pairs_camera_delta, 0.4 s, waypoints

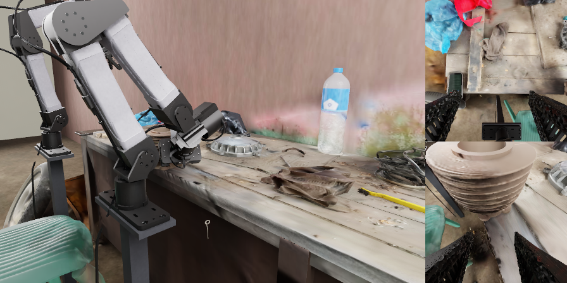R -105 48 829, -28 31 91, 95 -7 32, 58. L -407 -309 1208, 35 79 50, 66 17 -73, 94. Camera 292, 1 -97 -23

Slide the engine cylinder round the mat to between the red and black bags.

R: position x=-11 y=-4 z=+18 rotation rx=+6.6 ry=-6.0 rz=-3.0 grip=-1
